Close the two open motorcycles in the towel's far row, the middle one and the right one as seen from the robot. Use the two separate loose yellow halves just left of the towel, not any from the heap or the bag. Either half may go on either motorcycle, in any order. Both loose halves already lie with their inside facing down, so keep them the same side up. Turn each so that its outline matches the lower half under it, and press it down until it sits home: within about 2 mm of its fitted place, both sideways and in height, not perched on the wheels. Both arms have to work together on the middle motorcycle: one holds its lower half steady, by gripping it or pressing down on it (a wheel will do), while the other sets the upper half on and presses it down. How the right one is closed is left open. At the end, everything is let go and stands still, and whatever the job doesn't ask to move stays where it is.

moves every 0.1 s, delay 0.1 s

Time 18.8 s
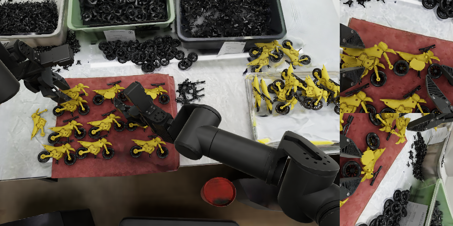C570 R461703340439554558569500573036e565632260 L420695338520598504522500402036e396599256

L502501501500505500490
hold
hold
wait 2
L514500502
L529501504
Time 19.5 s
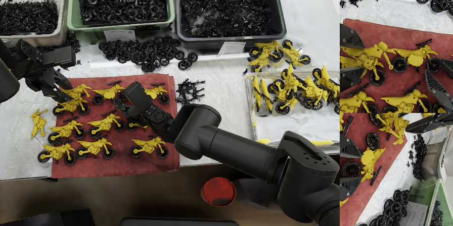C570 R461703340439554558569500573036e565632260 L422695338520598503518499402036e398599258

L530500504
L528501504
L531502506499500501490
L529501504
L524503503
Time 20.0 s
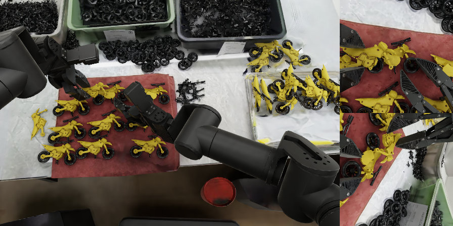C570 R461703340439554558569500573036e565632259 L438696341520598502517499401036e403601263

L519506503
L521507502
L515506501
L510505500
L505507500
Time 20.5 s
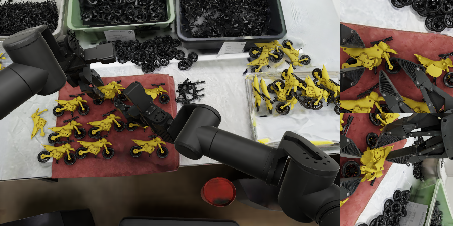C570 R461703340439554558569500573036e565632259 L446698342520598502517499401036e407603267

L501509500
L501509499
L501508499e502508498
L501505499e501507498
L501505498
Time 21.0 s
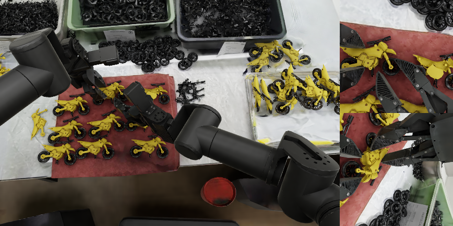C570 R461703340439554558569500573036e565632259 L446701342519598502517499401036e409605267

L500505499
L500506500
L500504500
L500504499
L500503499
